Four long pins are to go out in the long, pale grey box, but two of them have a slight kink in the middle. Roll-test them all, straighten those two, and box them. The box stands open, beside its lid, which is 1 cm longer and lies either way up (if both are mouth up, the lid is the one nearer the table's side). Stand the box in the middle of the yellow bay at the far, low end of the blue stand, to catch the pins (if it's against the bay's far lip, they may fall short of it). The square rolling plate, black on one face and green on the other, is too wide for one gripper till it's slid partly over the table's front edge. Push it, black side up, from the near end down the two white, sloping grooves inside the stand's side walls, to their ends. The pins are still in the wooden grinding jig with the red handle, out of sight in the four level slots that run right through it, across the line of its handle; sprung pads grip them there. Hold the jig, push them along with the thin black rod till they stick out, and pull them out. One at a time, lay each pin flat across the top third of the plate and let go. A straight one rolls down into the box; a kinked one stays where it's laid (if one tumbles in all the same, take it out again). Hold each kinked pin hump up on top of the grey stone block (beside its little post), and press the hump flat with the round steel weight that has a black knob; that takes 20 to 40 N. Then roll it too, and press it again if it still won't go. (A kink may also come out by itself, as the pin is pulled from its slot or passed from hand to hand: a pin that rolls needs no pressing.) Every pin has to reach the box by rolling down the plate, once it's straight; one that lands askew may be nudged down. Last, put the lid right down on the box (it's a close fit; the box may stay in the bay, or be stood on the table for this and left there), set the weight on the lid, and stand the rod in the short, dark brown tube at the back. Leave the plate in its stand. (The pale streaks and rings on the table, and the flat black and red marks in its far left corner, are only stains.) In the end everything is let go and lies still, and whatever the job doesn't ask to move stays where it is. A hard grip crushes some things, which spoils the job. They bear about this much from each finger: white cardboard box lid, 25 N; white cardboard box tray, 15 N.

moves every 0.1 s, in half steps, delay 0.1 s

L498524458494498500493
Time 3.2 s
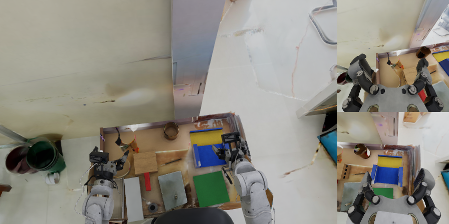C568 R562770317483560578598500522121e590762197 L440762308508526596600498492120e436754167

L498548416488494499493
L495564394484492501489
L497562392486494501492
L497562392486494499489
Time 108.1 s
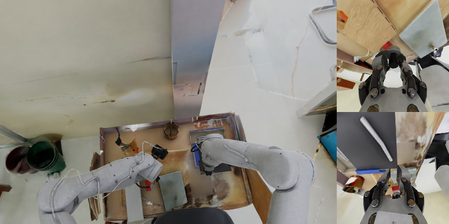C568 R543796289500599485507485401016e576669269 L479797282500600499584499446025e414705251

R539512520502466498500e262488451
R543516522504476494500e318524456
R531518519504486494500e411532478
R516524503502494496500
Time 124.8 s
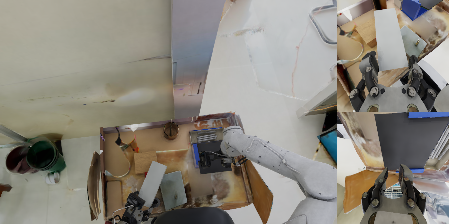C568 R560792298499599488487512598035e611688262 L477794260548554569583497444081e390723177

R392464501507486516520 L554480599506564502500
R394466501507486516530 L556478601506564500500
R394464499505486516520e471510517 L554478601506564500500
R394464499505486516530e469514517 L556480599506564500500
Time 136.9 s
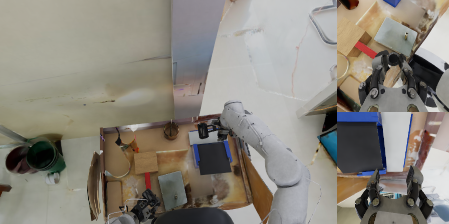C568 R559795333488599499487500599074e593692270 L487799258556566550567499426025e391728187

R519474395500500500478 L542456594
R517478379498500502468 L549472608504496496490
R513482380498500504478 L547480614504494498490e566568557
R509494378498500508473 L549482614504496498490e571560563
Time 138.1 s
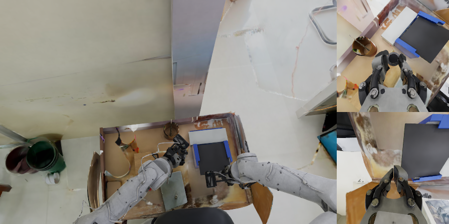C568 R562800281479598498488499599000e626687249 L520791314553566554572499431025e430748225

R498516496 L588490580e606482557
L591500574502498500490e612474551
L591510570
L584526556
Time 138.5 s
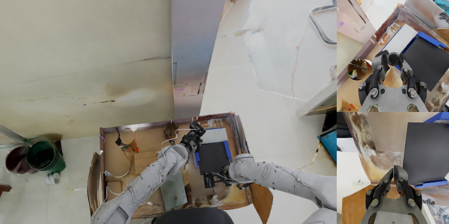C568 R561804281480598497488500599000e624689251 L538792329552565555573499431025e451744236

L574536545
L543542526
L515538513
L502530506
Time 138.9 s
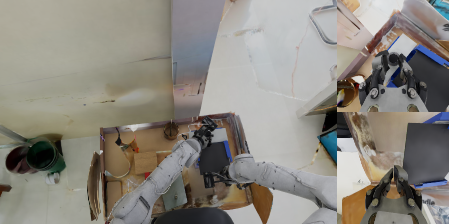C568 R561804281480598497488500599000e624689251 L550799336552565555573499431025e469735242

L502522502
L504510500500498498519
L500508498498498500519
L498506498498500500516
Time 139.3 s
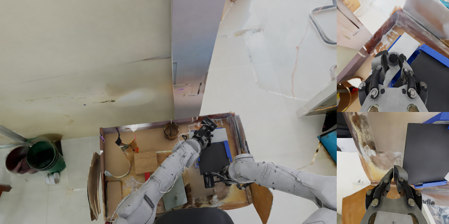C568 R561804281480598497488500599000e624689251 L551803337552564556573500432033e472733242

hold
hold
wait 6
R498500508 L477466475
R497500518 L454434452
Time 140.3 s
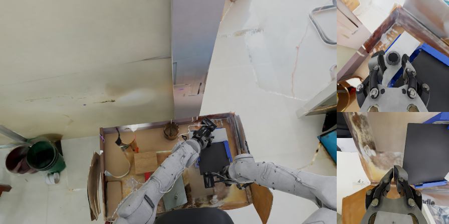C568 R561804281480598498488500599000e624689252 L550802336552565555573499432043e470735241

R497498516 L435428433e370570452
R500500510 L425438427
R500500508 L421450430
R500500508 L419454434
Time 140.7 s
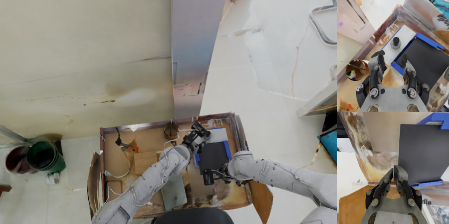C568 R561804284480598498488500599000e622689253 L536790325552565555573499432043e447745234

R500500504 L417454436
L415454436
R505490476500500500514 L452474462
R510478452500500500506 L487492485
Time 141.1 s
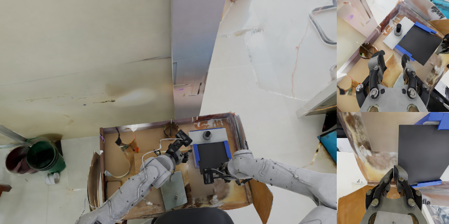C568 R560804284480598498488500599001e623689252 L519781314552565555573499432043e430748225

R514460459500500500513 L502500494
R513444477500500502509 L502502496
R515422489500500502532e543488438 L500504496
R518408491500500500526e545494430 L500504496
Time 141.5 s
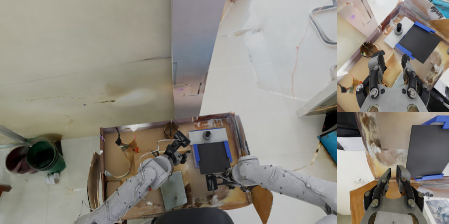C568 R563795277480598497487501599019e629687245 L518780313553564556573499432043e428748224

R508438500504502502515 L500504496
R500478504 L500504496
L500504496
hold
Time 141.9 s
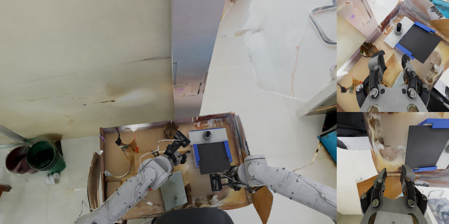C568 R565785276479598498488500599039e634686237 L518780313553564556573499432043e428748224

hold
hold
hold
hold
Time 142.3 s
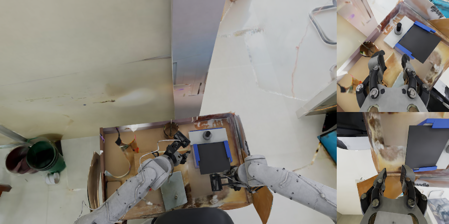C568 R565785276479598498488499599039e634686236 L518780313552565555573499432043e428748223

hold
hold
hold
hold
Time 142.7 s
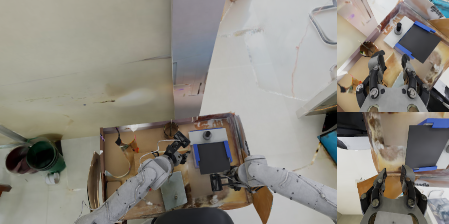C568 R565785276479598498488499599039e634686236 L518780313552565555573499432043e428748223

hold
hold
hold
hold
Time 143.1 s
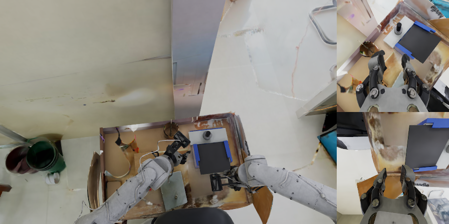C568 R565785276479598498488499599039e634686236 L518780313552565555573499432043e428748223

done
